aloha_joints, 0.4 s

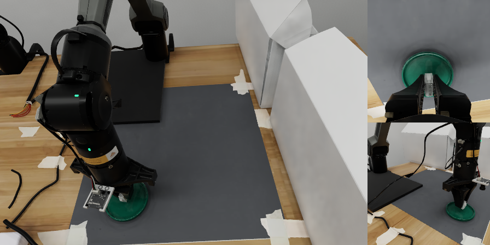R joints -3 129 -102 0 64 9, 462 -23 33, 6 -1 -100, 20 98 0, 12. Camera 640 124 446, -63 -7 -77, -1 100 -8
[-0.045, 2.245, -1.778, -0.008, 1.124, 0.156, 0.12]

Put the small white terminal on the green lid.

[-0.046, 2.271, -1.775, -0.006, 1.094, 0.154, 0.30]
